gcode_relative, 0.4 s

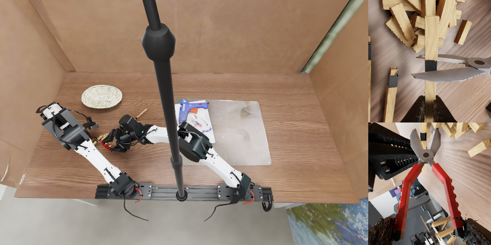R 202 372 92, -20 89 -42, -26 -46 -85, 57. L 223 485 46, -27 -40 -87, -48 -73 48, 7. Camera -173 -12 991, 49 2 -87, 1 -100 -1

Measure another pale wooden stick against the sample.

T1 G91 G1 X0.2 Y0.4 Z-0.3 A0.0 B0.0 C0.0 S55.1
T2 G91 G1 X0.0 Y0.0 Z0.0 A0.0 B0.0 C0.0 S0.0
